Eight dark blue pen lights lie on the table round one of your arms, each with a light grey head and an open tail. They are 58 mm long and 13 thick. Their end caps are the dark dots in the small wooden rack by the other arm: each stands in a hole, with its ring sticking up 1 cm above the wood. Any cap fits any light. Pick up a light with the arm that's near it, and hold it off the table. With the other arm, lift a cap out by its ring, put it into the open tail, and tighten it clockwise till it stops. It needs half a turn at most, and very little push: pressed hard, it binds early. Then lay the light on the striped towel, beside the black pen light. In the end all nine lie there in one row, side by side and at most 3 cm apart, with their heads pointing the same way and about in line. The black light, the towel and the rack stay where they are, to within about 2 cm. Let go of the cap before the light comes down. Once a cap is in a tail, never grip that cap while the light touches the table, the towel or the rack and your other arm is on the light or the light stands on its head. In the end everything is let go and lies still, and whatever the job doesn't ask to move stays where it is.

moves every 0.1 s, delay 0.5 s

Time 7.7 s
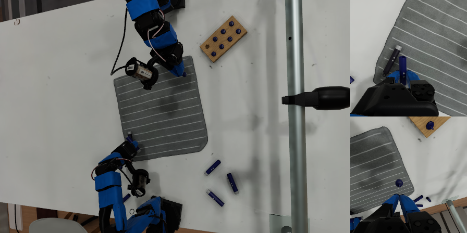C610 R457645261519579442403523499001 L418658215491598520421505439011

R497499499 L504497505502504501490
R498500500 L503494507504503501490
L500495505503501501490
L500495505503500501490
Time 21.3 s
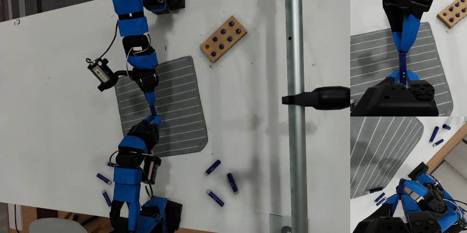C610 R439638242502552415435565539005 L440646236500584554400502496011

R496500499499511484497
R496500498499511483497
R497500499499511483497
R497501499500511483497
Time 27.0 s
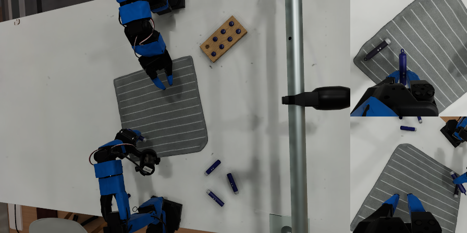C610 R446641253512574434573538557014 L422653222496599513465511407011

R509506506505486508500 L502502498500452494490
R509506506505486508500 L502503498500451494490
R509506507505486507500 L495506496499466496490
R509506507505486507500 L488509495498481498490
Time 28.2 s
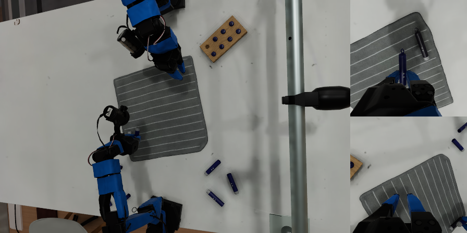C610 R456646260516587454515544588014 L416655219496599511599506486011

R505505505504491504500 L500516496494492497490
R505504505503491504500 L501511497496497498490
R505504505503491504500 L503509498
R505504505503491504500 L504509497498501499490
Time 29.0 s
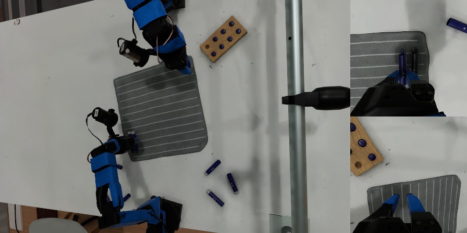C610 R460649264516592465480538590014 L410664214499600501598501521011

R503503503503494503500 L503507496497501499490
R502503502502497501500 L503504496
R502503502 L503505496
R501502502 L503505496
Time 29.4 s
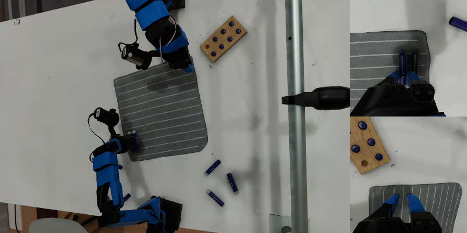C610 R461649265515593468470535589014 L410666214499600502598501521011

R501502502 L503504496497501499490
R501503502 L503504496
R501502502 L503504497
L502503497
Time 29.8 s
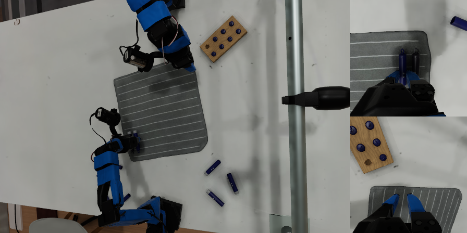C610 R462650266515594471462533586014 L410667214499600502598501521011

L502503497
L502503498
L501502498
L501501498
L501501499
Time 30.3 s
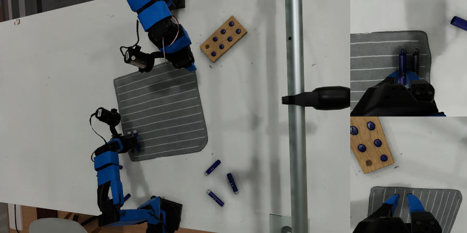C610 R463650266515595471461533586014 L410667214499600502598501521011

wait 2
R502501502501495502500 L507495499499503500514
R504503504502490504500 L513489500499506500513
R505504506503488504500 L505478501502499501510
R505502505503488504500 L491467501504488502500
R505503505503488504500 L483473501506482503500
R505503505503488504500 L479483499506480503500
R504503505503488504500 L480488495504481503500
R504503505502487504500 L479488495505481503500
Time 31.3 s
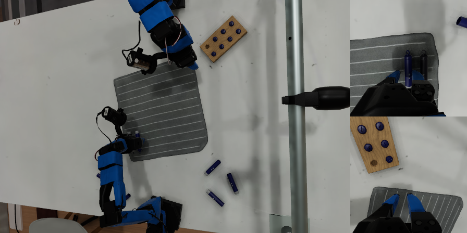C610 R464652268514596475451529582014 L414666213501600497599499516022

R504503506503487504500 L481489491504480503500
R504503505503488503500 L483490490503480503500
R504503505503488503500 L483491489503481503500
R504503506503488503500 L483492488503481502500
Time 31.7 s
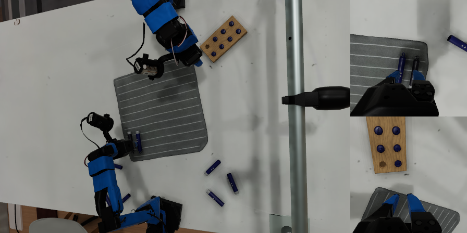C610 R466653270512598481435522573014 L410661210502600496593500538023

R504502505503488503500 L483491489503480503500
R504502505503487503500 L482491489503480503500
R504502505503487503500 L482493489503480503500
R504503506503488503500 L481494490503480503500
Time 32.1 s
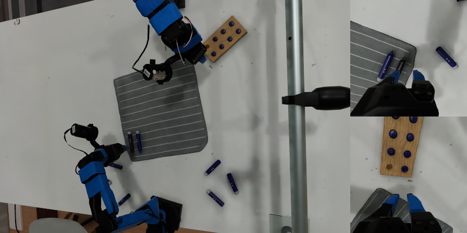C610 R467655273509599487421515559014 L404659205502600497579500561023

R504503505503488503500 L483494489502481503500
R504503505504487503500 L484493488503481504500
R504504504503488503500 L485496488503481504500
R504504503502490502500 L486498489503483504500
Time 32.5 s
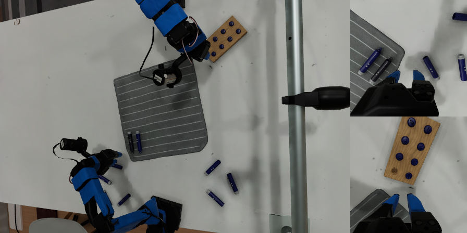C610 R469656275506600492410509544014 L399659199504600496560501580023

R503503502502493501500 L489497493503488504500
R503503500501496500500 L492500497502491504500
R503503499 L493502499502494504500
R503502498499499499500 L493502498502494503500
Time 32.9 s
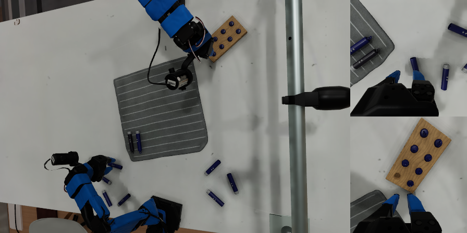C610 R470657277502600498403503526014 L395659193504600497536501593023

R503501498 L493501499502494504500
R503502498 L493501499502495504500
R503502497498500499500 L494502499502495503500
R503501497 L494500499502495503500
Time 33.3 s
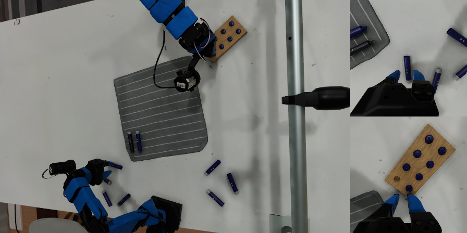C610 R471659278500600500401500517014 L393661190504600498522501598023

R502500498 L494497500502497504500
R502500499 L493495501503498504500
R502500498 L493494501502498504500
R501500498 L493494501502498504500
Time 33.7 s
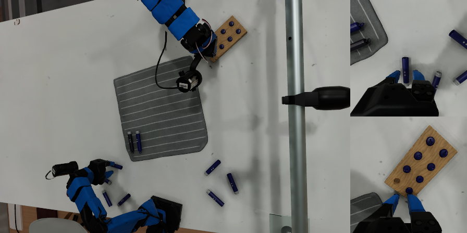C610 R471660279499600502401498516014 L393664189504600498517502599023

L493494501502498504500
L495495501502499503500
L496496502
L496497501
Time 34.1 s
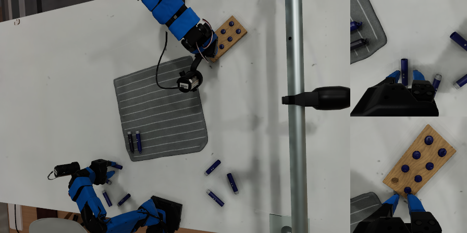C610 R472660278499600501401499516014 L393665189504600497515502599023

L498499501
L499499500
hold
hold
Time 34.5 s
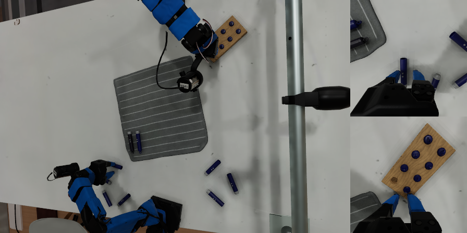C610 R472660278500600500401500516014 L392665188503600498514502599023

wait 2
R502503500500499500500 L498503504501500501500
R504506500500498500500 L496506507501501502500
R504507500500498500500 L498509504
R505507500500497500500 L503511500499501498500
R504506500 L504510499
R503504501 L504509499
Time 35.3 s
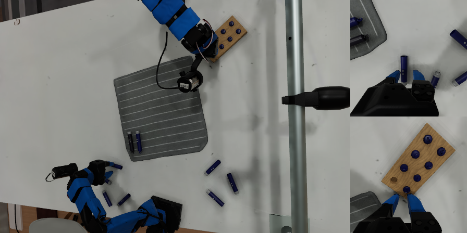C610 R472660278500600500401500516014 L391664189502600499513501599023

R502502500 L503506499
R502502500 L504505499
R502501500500499500486 L503504499499500499476
R501500500500499500486 L503504499499500498476
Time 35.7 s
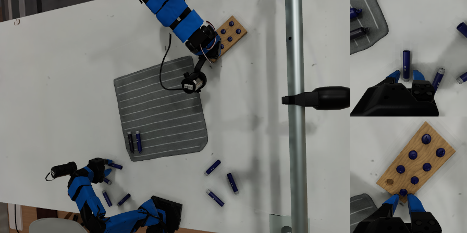C610 R474663278500600500401500514014 L389666190498600501513499599023

R501500500500499500495 L503503499499501498488
L503503500499501498489
L503503500499500499489
L502502500499500499489
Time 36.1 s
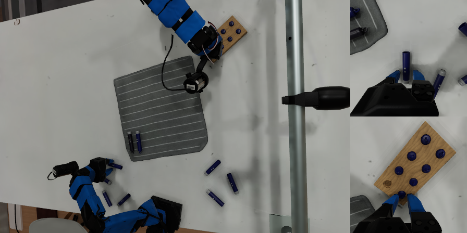C610 R474664278500600500401500513010 L389667190498600501513499599018

R500497500499500499497 L503491499500509499490
R501494500498500498497 L502480499500517501490
R500491500497500497497 L500476500502518503490
R501489500496500496497 L497475503503517505490
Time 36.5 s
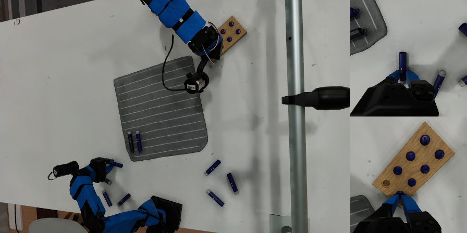C610 R474664278500600500401500513005 L389667190498600501513499599011

R499486502498498498497 L498484502501533503490
R499484502499496499497 L498493502500548503490
R496484498497497498497 L498496502500551502490
R492485495496498497497 L499497501500551502490
R492487490493499495497 L499497500500550502490
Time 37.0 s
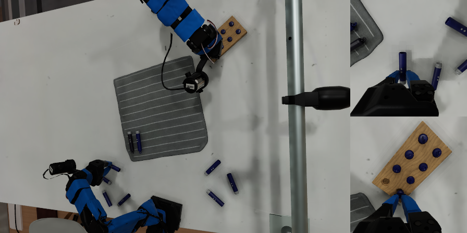C610 R475662277503600497401503513005 L390662189498600501533500595011

R492490485490500494497 L499497500500550502490
R490493487491501495497 L499497500500550502490
R490492488491501495497 L498497500500549502490
R489493488491500496497 L497496499500549502490
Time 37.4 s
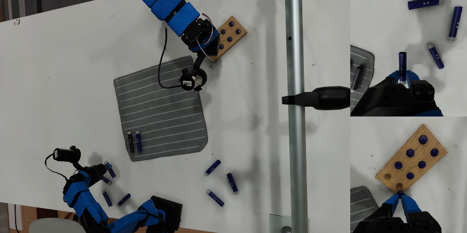C610 R475657277507599493400507507005 L390659190497600502586502551011

R489493488490501497497 L497496500500548502490
R488493489491501497497 L498497500500548502490
R488493490490501498497 L498497499500549502490
R488493490490501498497 L497497499500549502490
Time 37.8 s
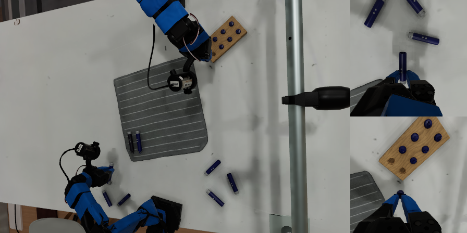C610 R472653272514597482401515504005 L391660190499600501596501474011

R488493490490501498497 L496496500500549503490
R487493490490502499497 L496497500500550502490
R487493491491502499497 L497497500500550502490
R486493492490501500497 L503497513501535504490
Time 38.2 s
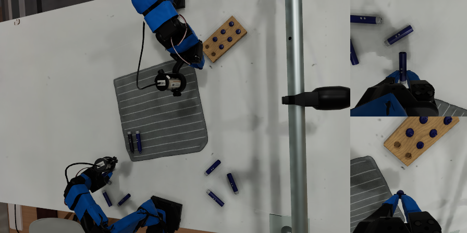C610 R468651267518593469402519500005 L391660190499600501551501414011

R486493492490501500497 L508497527504520506490
R486493492490502501497 L514497532504519506490
R487493492490502501497 L515496530505518506490
R486493492490502501497 L519495529505518505490
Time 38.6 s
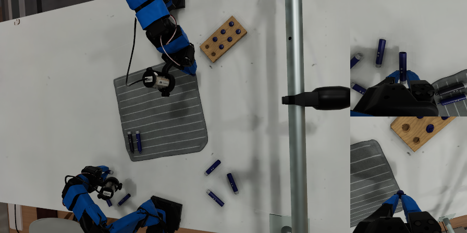C610 R464648263521588457402522497005 L391659190497600502475501403011

R486494493491502502497 L520494528505518505490
R491496496494502501497 L511495516503511503490
R491496497494502501497 L513495515504511503490
R488494495492502502497 L521494522505516504490
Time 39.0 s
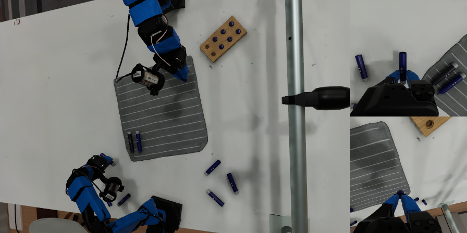C610 R459645260520581445402521494005 L395659200493600505443501418011

R490496496494502502497 L515495517504512503490
R490496497494502502497 L514495514504511503490
R488495496492502503497 L523494520506515504490
R491495497494502502497 L517495514505512503490
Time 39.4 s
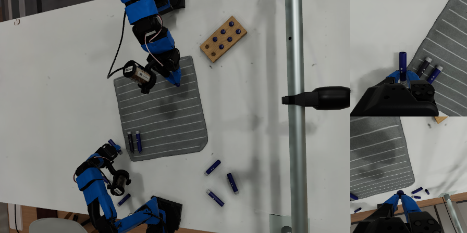C610 R456644257518575436402518493005 L402659209491599511427501431011

R491496498495502502497 L517495511504511502490
R488494496492502503497 L526494516506515503490
R490496497494502502497 L520495513505512502490
R490496498495502502497 L519495510505511502490
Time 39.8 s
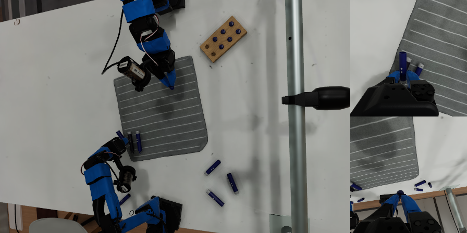C610 R452642255516569429401515492005 L410658217490598517415501447011

R488495497493502504497 L528494512506515502490
R490496498494502502497 L522494509505512501490
R490496498495503502497 L521495508505511501490
R488495497494503503497 L527494509506514501490
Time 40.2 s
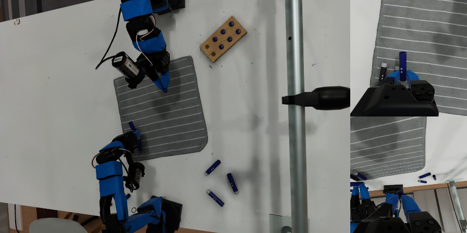C610 R449640253513563423401511493005 L420657222492597523407501464011

R490495498494502503497 L524494506505512501490
R492500495496502503497 L514489509508508501490
R492502492497502502497 L511486512511506501490
R493503493498502502497 L509485512511505500490
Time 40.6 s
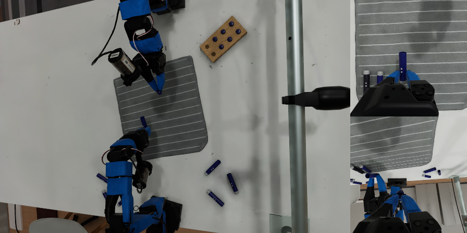C610 R446639252509557419400507494005 L429657226495596529402501480011

R494504494 L507486509509504500490
R495503495499502501497 L505489507507503500490
R496501496 L503488508507502500490
R497501496 L501487508507501500490
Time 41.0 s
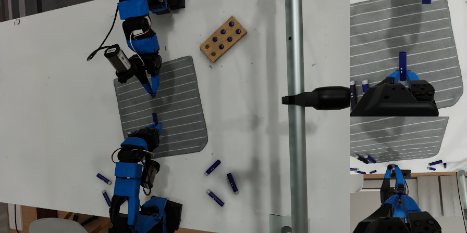C610 R443637250505550414400502495005 L437655229498594535400500494011

R498502496 L501487508508501500490
R498502496 L501487508508501500490
R497502496 L501487507507501500490
R497501497 L501488506506501500490
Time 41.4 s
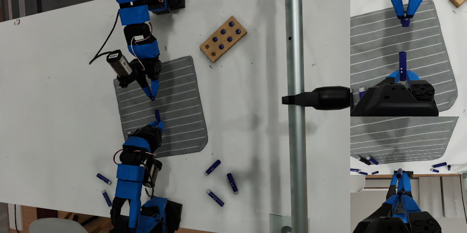C610 R441639248504550414400501496005 L440653231499591542400500498011

R497500498 L501491505505501500490
R498499499 L501492504504501500490
R498499499 L500493503504501500490
R497500500 L500493503504501500490
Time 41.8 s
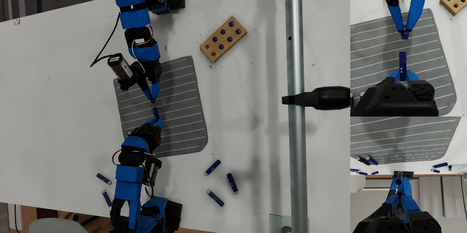C610 R441640246504550414400500496005 L440650233499589547400500498011

R498500500 L501494502
L501494502
L500496501
L500497501
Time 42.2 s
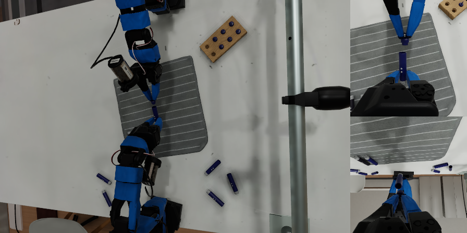C610 R441640246504550413400500496005 L440649234499587549400500498011

hold
hold
hold
R499503501503500500497
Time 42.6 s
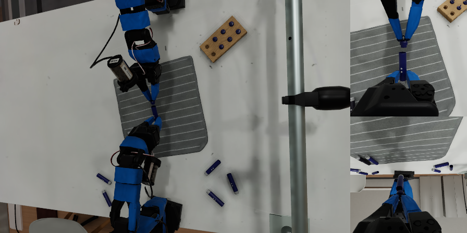C610 R441640246503550413400500497005 L440648234499586551400500499011

R499506501506500500497
R499503499503500500497
R500501497500500500497
R500501496
R500503497
R500503497
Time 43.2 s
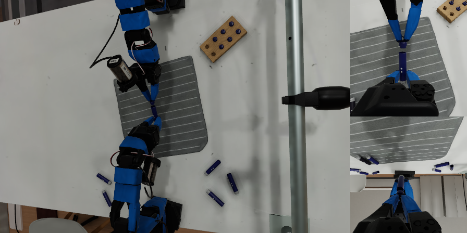C610 R441640245503550413400500497005 L440648234499586551400500499011

R500504497
R500504497
R500504497
R500503498
